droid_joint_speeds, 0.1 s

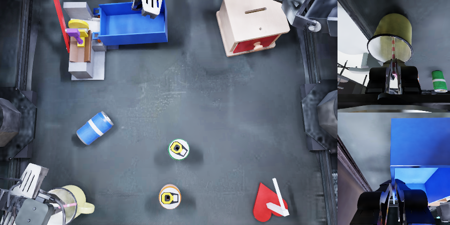R joints -36 41 -28 25 48 -47, 311 90 88, 2 56 -83, -100 2 0, 3. L joints -54 -23 57 29 27 -61, -208 261 106, -27 -48 -84, 94 -32 -12, 3. Camera -108 3 744, 18 0 -98, -2 -100 0

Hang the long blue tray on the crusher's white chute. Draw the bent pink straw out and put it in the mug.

[0.00, 0.00, 0.00, 0.00, 0.00, 0.00, 1.00, 0.00, 0.00, 0.00, 0.01, 0.00, -0.03, 1.00]
